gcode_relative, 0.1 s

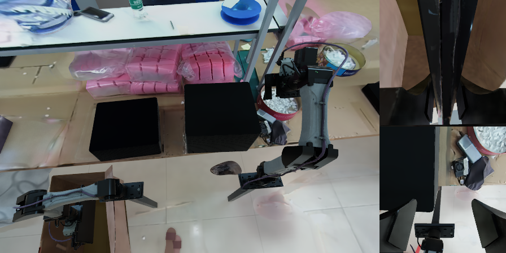R 296 -396 1152, 55 1 -84, 1 -100 0, 87. L -40 736 543, -10 23 -97, -12 96 24, 29. Camera -159 3 1767, 48 -2 -88, -8 -100 -2

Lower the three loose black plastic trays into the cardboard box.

T2 G91 G1 X0.3 Y-0.4 Z-11.8 A0.0 B0.0 C0.0 S0.0
